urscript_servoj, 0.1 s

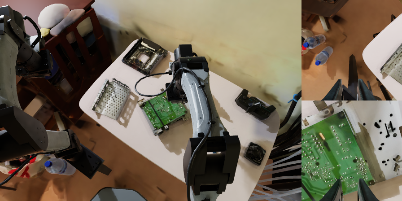R joints 36 126 114 -72 -1 -4, 363 21 108, 7 7 -99, 65 -76 -1, 19. L joints 51 76 77 -81 1 3, 155 431 211, 13 14 -98, 74 -68 0, 18. Camera 34 -71 789, 36 23 -90, 54 -84 0
servoj([0.6314, 2.1955, 1.9868, -1.2616, -0.0159, -0.0737]) # right
rq_move(206) # right
servoj([0.8919, 1.3186, 1.3466, -1.4132, 0.0122, 0.0575]) # left
rq_move(207) # left

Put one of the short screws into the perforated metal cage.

servoj([0.5372, 2.2364, 2.0671, -1.3395, -0.0255, -0.1393]) # right
